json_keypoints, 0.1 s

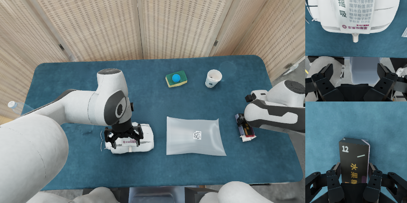R 388 -433 33, -11 5 -99, 13 -99 -7, 52. L 237 132 163, -53 -8 -85, 13 -99 1, 85. Camera 126 7 872, 40 3 -92, 4 -100 -2
{"right": {"points": [400.8, -439.0, 152.6, 383.1, -397.2, 35.8, 392.7, -468.6, 31.1]}, "left": {"points": [299.7, 141.1, 264.3, 243.8, 79.9, 162.9, 229.7, 183.9, 162.2]}}

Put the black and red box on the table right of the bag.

{"right": {"points": [400.5, -439.2, 152.6, 381.9, -389.5, 36.3, 393.6, -476.6, 30.5]}, "left": {"points": [299.8, 141.0, 264.3, 243.8, 80.0, 162.9, 229.8, 183.7, 162.3]}}
